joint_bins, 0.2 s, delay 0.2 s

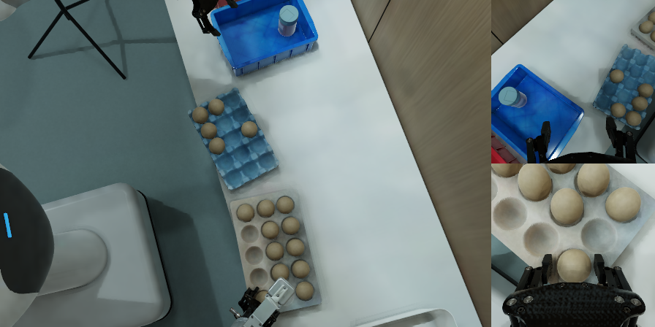R joints 65 60 -90 -89 75 38 3, 497 -250 50, 41 29 -86, 57 -82 0, 49. L joints -59 54 40 -64 -17 42 -70, 582 363 262, 46 -45 -77, -71 -71 0, 71. Camera 470 -191 1230, 7 22 -97, 96 -29 0

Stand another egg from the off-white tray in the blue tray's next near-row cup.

128 128 128 128 128 128 128 147 128 128 128 128 128 128 128 255
